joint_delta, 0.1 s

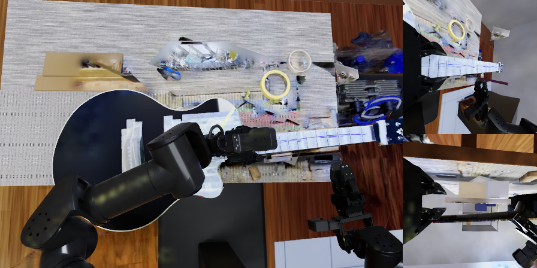R joints 9 -73 70 -123 22 45 -63, 297 -294 80, 99 17 0, 0 1 100, 35. L joints -37 43 -59 -124 37 50 -27, 358 -34 132, 7 -76 -65, -100 -10 0, 53. Camera 292 194 869, 13 -9 -99, 0 -100 9

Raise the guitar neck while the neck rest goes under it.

R502499501500500499499501 L500500500500500500500459
